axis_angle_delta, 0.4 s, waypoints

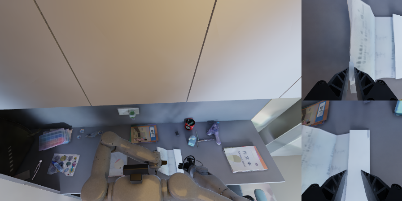R 224 -309 65, 53 29 -80, 4 -95 -31, 25. L 216 -125 85, 16 -12 -98, -4 -99 11, 9. Camera -104 -61 1277, 63 -2 -78, -5 -100 -1

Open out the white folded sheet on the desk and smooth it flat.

right position: -0.1 1.0 -0.2; rotation: 0.46 0.19 -0.87 2.1; gripper: 2.6
left position: 0.2 0.6 -1.0; rotation: 0.96 -0.26 -0.10 1.9; gripper: 0.0
